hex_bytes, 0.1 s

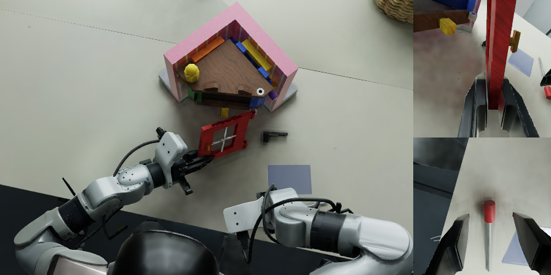R 120 911 73, -5 100 -1, -21 -1 98, 47. L 5 877 194, 86 30 40, 49 -35 -80, 9. Camera 936, 0 97 25, 100 0 0

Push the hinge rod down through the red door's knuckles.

8007FD81B8008008006B7800800800800800800FFD
